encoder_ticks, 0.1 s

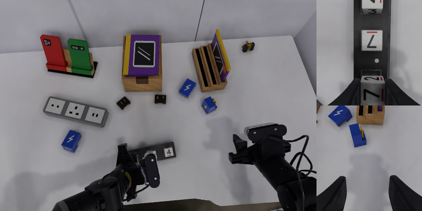R joints 6 47 -35 -2 36 1, 248 -275 164, 69 8 -72, 12 -99 0, 47. L joints -64 91 -53 34 38 -4, 221 25 68, 44 -20 -87, -90 -12 -43, 25. Camera 100 -34 799, 37 -3 -93, -7 -100 0
2117,2587,1649,2027,2459,2055,47,1318,3082,1446,2435,2482,2008,25

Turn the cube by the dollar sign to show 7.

2117,2587,1649,2027,2459,2055,48,1322,3087,1448,2439,2475,2004,14
